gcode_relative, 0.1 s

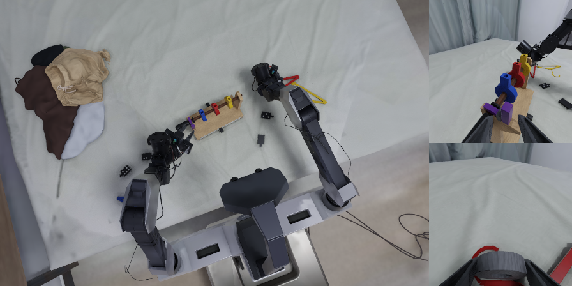R 572 -347 32, 53 -53 -66, -71 -70 -1, 49. L 405 104 221, 50 -65 -57, -79 -61 0, 29. Camera 173 82 1302, 14 -5 -99, -34 -94 0

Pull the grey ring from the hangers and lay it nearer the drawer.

T1 G91 G1 X-0.4 Y0.6 Z5.8 A0.0 B0.2 C0.0 S8.0
T2 G91 G1 X0.1 Y0.7 Z-0.4 A0.3 B-0.1 C0.5 S29.7
